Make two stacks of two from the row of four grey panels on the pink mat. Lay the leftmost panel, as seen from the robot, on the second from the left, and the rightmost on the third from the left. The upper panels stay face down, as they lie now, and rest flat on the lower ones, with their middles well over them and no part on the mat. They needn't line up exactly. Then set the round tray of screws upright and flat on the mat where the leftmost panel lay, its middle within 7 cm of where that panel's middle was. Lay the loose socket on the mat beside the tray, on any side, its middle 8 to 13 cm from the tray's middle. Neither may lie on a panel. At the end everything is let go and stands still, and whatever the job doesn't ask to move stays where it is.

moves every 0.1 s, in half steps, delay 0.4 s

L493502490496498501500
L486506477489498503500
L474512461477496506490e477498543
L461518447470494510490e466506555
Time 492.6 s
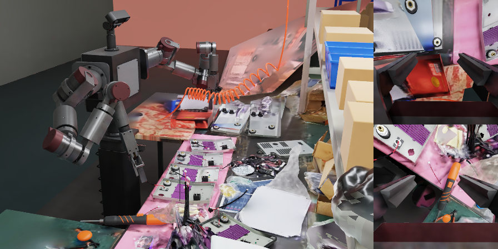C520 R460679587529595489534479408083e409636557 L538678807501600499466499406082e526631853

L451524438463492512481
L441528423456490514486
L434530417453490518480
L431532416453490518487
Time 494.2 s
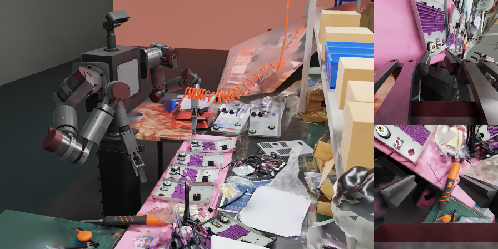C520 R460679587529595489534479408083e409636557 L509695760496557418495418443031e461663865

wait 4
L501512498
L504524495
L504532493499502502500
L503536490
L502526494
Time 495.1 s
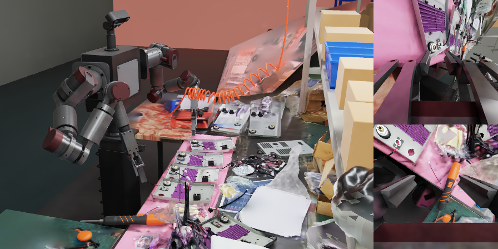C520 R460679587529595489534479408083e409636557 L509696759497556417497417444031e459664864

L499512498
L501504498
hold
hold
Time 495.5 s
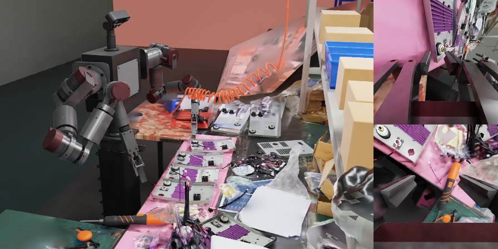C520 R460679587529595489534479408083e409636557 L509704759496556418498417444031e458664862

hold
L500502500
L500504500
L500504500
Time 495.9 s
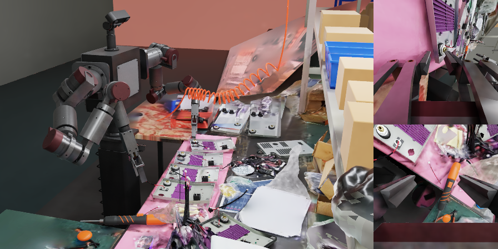C520 R460679587529595489534479408083e409636557 L509705758496556417498417444031e458665862

L500504500
L500504500
L500500500
hold
L499500502
hold
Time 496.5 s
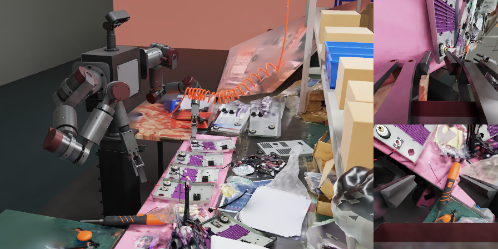C520 R460679587529595489534479408083e409636557 L509705758496556417498417444031e458665862

L500498500
hold
L499498496
L498498493
L498500491
L499500489
L498498491
L498498491
L501500498501500498470
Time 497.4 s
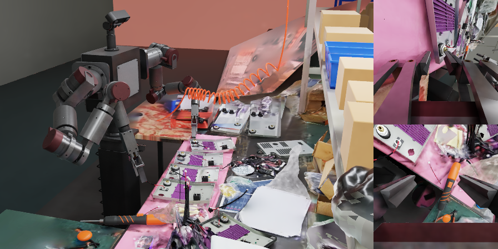C520 R460679587529595489534479408083e409636557 L509705758496556417497417444031e458665861

L500498506501500498470
L500498506500500500482
L500498500500500500490
L500500500500500500490
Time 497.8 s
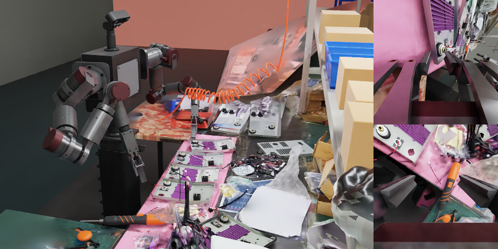C520 R460679587529595489534479408083e409636557 L509705756496556418497417444024e458666860

L500500500500500500490
hold
hold
L499492502494500500490
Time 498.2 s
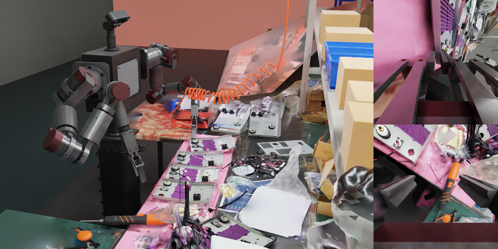C520 R460679587529595489534479408083e409636557 L509705756496556417498417444011e458666860

L501484504490500499490
L500468506479500502490
L500452506468500503491
L501442504461500505491
L500436500457500504492
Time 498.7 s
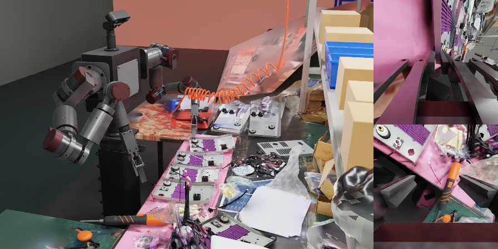C520 R460679587529595489534479408083e409636557 L509703756496554416497416446011e457665861

L501452498467498505492
L501466496476498504492
L501484498487500501492
L501494498
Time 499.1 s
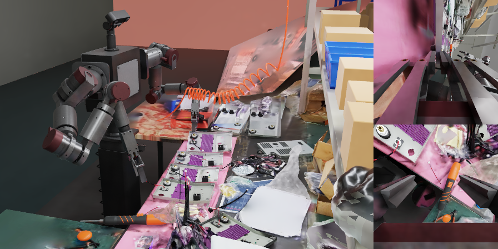C520 R460679587529595489534479408083e409636557 L509695758495536407497407465009e454664862

hold
hold
hold
hold
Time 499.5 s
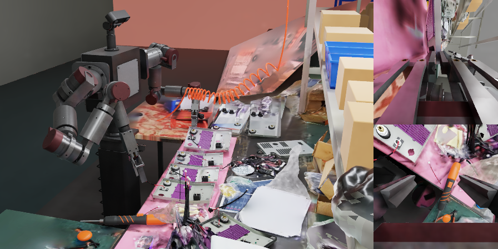C520 R460679587529595489534479408083e409636557 L509688758495518402500402482009e452666859

hold
hold
L500492500
L500484500498500501492
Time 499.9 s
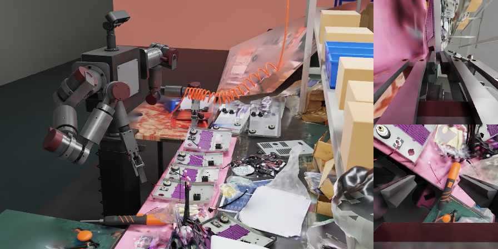C520 R460679587529595489534479408083e409636557 L509688758495518402500402482009e453666859

L497474489493502502492
L494466477491502502492
L487472452492502500492
L479482429494504500492
L473490413496504501492
L471496406498504499492
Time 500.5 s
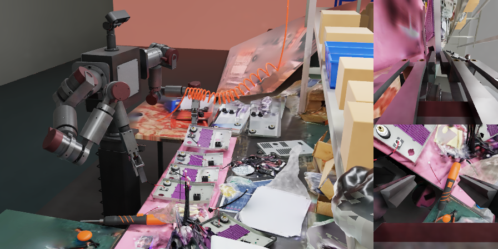C520 R460679587529595489534479408083e409636557 L509684756494515401500401485009e453667858

L471500406
L473502407500504500492
L477510427
L483518445502502499492
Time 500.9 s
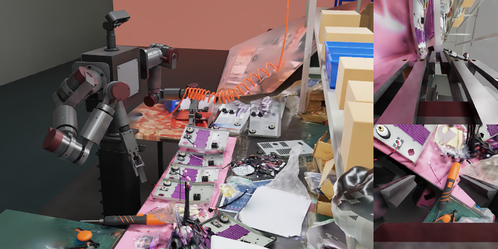C520 R460679587529595489534479408083e409636557 L504681741491511401500401489009e452669851

L490528468507500498492
L494534484507500498492e512498510
L499538498508500500492e517496521
L502542509511500499492
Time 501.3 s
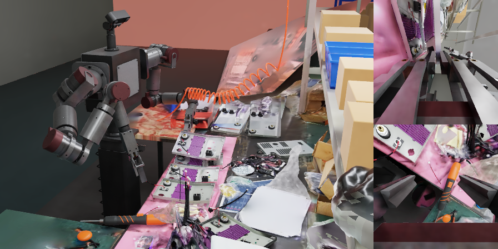C520 R460679587529595489534479408083e409636557 L498682725489511401500401489009e452672842

L505540512511500499504
L505538512513500499500
L503534511513500499514
L502530509509500498500
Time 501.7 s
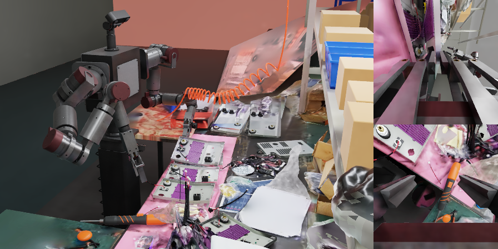C520 R460679587529595489534479408083e409636557 L497688720489516402498401484009e454672842

L503524505506500500500
L501520504506500502493e509498511
L501516504504500501493e509498513
L501512504
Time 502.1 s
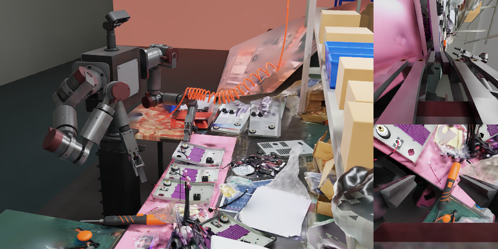C520 R460679587529595489534479408083e409636557 L499696722489524404497403476016e455672843

L501506502
hold
hold
hold
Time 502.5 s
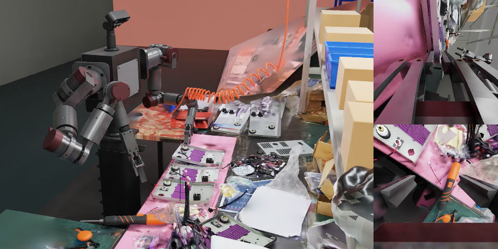C520 R460679587529595489534479408083e409636557 L499699723489527404497404473016e456672844

L500502500502500501509
L500502500500500500509
L500500500500500500506
hold
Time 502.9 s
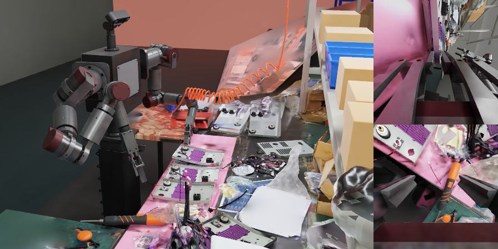C520 R460679587529595489534479408083e409636557 L499700723489527404497404473016e456672844

hold
hold
L502500509
L502500515
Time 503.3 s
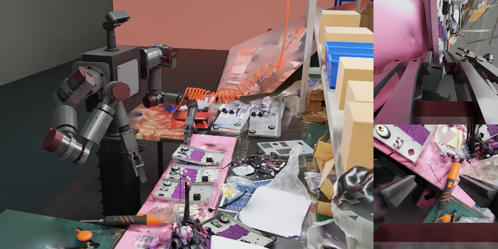C520 R460679587529595489534479408083e409636557 L499700723489527405498404473023e456672844

L505498533
L509496548502500499500
L527486566509500496500
L539476580514502496500
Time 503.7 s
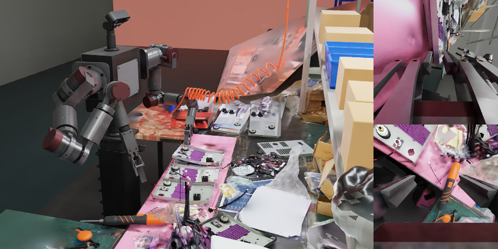C520 R460679587529595489534479408083e409636557 L499700724489527404498404473023e457671846

L552476579515508484508
L559478575516512473508
L561482561512518460506
L561490549509522448500
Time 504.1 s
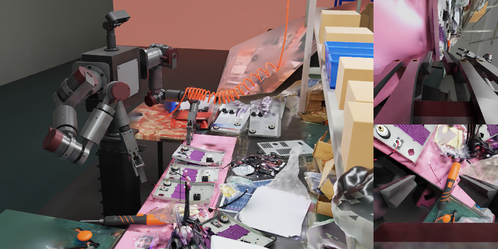C520 R460679587529595489534479408083e409636557 L503697735489531406496405469023e459669852

L561492542507522448500
L559494542506522450500
L559492542506522450505
L559492542506524450505
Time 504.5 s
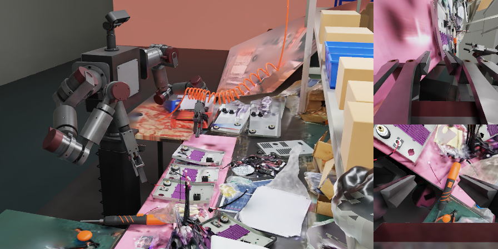C520 R460679587529595489534479408083e409636557 L514694750488543410470412462031e471665862

L559492542508524450505
L559492542509522448500
L559492542507522448500
L558494544506522450500
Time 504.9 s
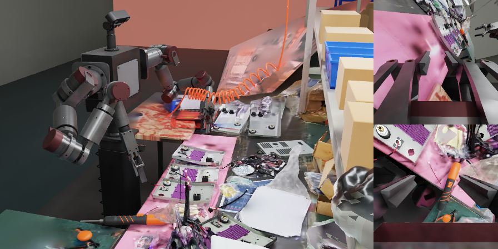C520 R460679587529595489534479408083e409636557 L526693759491551414432434468034e480661865

L555494541505520454500
L552494538506520456500
L538494528505514468500
L526494518502508480500
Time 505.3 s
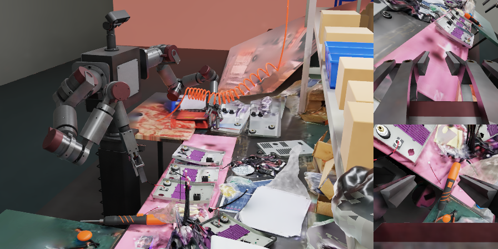C520 R460679587529595489534479408083e409636557 L538691768497558418407468481037e486657868

L512498510501504490500
hold
hold
hold
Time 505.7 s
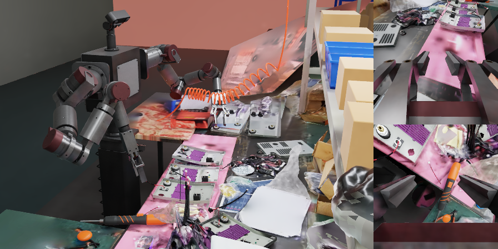C520 R460679587529595489534479408083e409636557 L548690774504560420400497493037e488655870

R499502504505504497500
R500504508509510496500
R496512515516518494493
R498514522524524488493e405468475
R490520526531530488488e363442471
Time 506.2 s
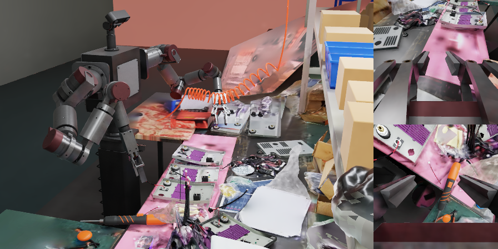C520 R460679588530595489533479408083e408635557 L549690775505560420400500494037e489655870

R486524525534536489492
R482528528540536491489
R479532531542534491492
R477538535546540490489
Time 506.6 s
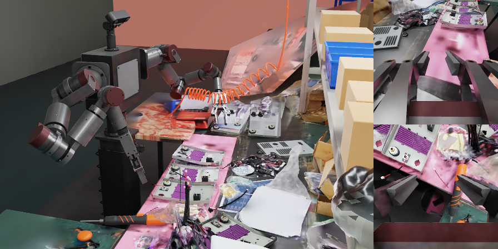C520 R461681593537593500517493402076e394633555 L549690775505560420400500494037e489655870

R485532537548540487492
R488528540546540484489
R490524537542544483492
R492524535538544482489
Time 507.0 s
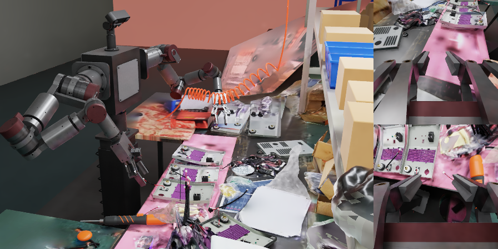C520 R461684599549586514493520402062e367633562 L549690775505560420400500494037e489655870

R494524536538546484493
R494522536537548488489
R494520534537546488493
R497522530537544486489
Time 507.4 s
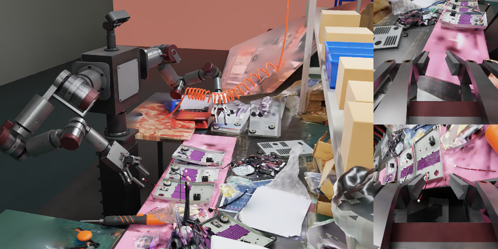C520 R460688605563574523474548416050e346647589 L549690775505560420400500494037e489655870

R501522527540544484493
R507524519542542483495e500464594
R513526512542542483500e506474566
R515526504535536485500
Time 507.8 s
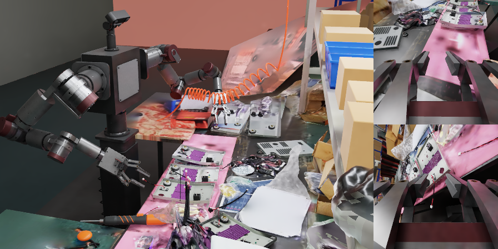C520 R460692612578561517458570442038e335646626 L549690775505560420400500494037e489655870

R518522503531530486500
R515512500522520490500e510502517
R510508501514514494500e495498496
R504506501507506498500
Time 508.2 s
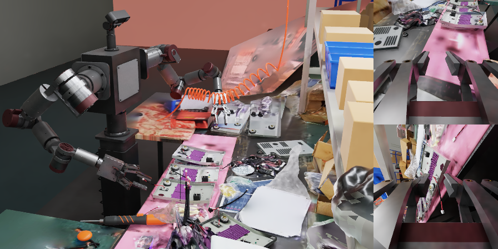C520 R462697616588546507456587478031e335639649 L549690775505560420400500494037e489655870

hold
hold
hold
hold
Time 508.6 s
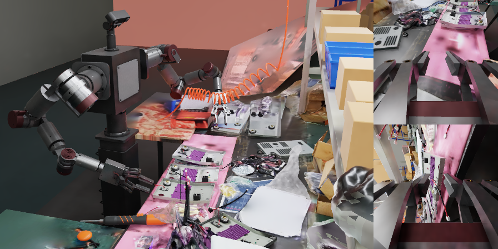C520 R464701617592539499461592500031e338639655 L549690775505560420400500494037e489655870

R504504499
R509508496498498499500
R513510498e488512463
R513510498e483510458
R511510497
R511510497
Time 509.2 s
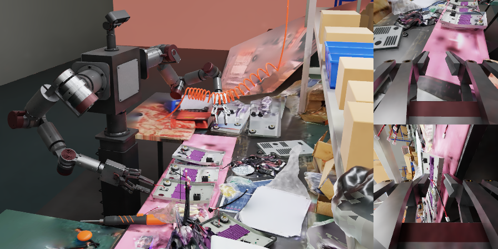C520 R465702617592539499461592501031e338640654 L549690775505560420400500494037e489655870

R515506498
R516500501e491508466
R515500500e488508461
R515500500
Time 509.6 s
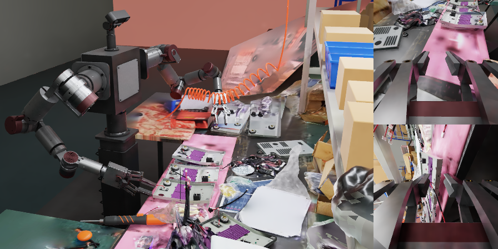C520 R467704616592539499461592500031e337642648 L549690775505560420400500494037e489655870

R515500500
R515500500
R516500501e499510473
R516500501e500510471
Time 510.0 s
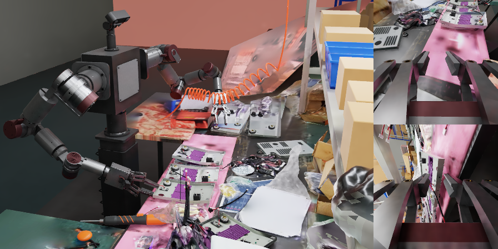C520 R470705616592539499461592500030e336644643 L549690775505560420400500494037e489655870

R508498500500500500470
R502498501500500500470
R500500500500500500483
R500500500500500500486
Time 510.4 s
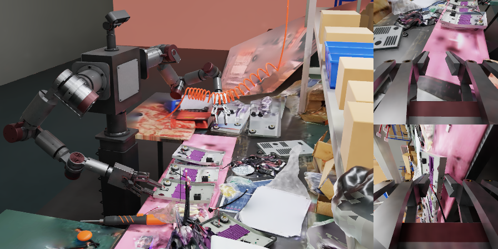C520 R473705616592539499461592500030e336646640 L549690775505560420400500494037e489655870

R500500500500500500486
R500500500500500500486
hold
hold
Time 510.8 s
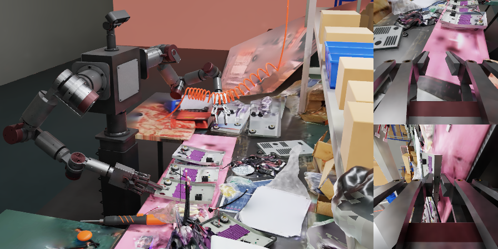C520 R474705615592539499461592501014e336647638 L549690775505560420400500494037e489655870

R498494499499500496490
R497488497500500494490
R493472494502500484490e506496529
R491460495501498475490
R493450494506502473490
R499440496503502474491
R502448499503502482492
R502464501503502490492e489494488
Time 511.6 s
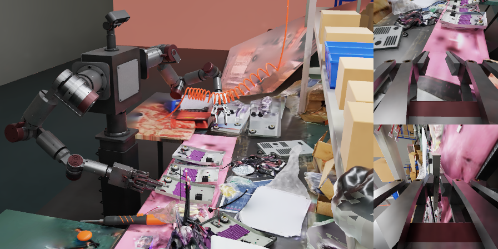C520 R474699615595530501470595498010e338647642 L549690775505560420400500494037e489655870

R502482501e486496483
R499496502
hold
hold
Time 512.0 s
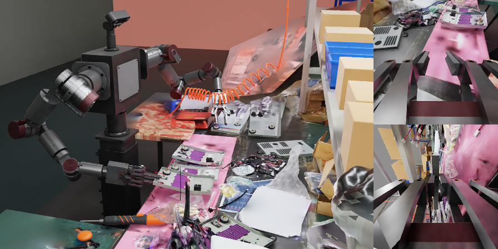C520 R473690614599516499484599500009e340646648 L549690775505560420400500494037e489655870

R504498516500498500492
R507496533
R511498563501496498492
R516500590501494498492e501488525
R521500602502492501492e501488525
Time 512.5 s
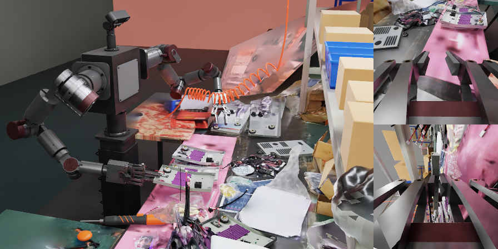C520 R473689615599515499485599500009e339646647 L549690775505560420400500494037e489655870

R520498606504492501492
R519506593502494501492
R516516582501496502492
R510526553501498504505e505504504
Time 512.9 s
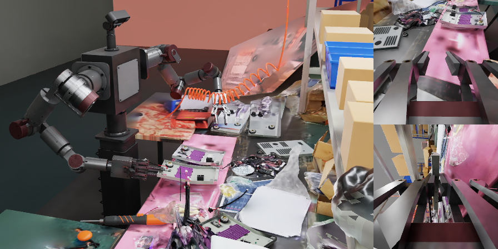C520 R476689630599514503486599499009e339644652 L549690775505560420400500494037e489655870

R506528529e498514485
R504526514502500501514
R503522505
R502520501
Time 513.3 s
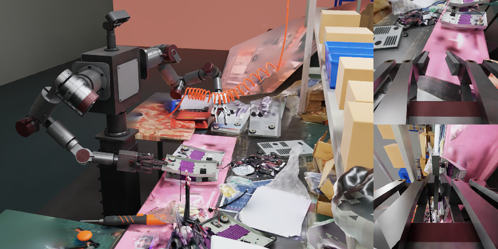C520 R479692648598517508483599498009e342642659 L549690775505560420400500494037e489655870

R502518499500500500493e496514476
R500510500500500500493e493512473
R498508499502500501495
R500504500
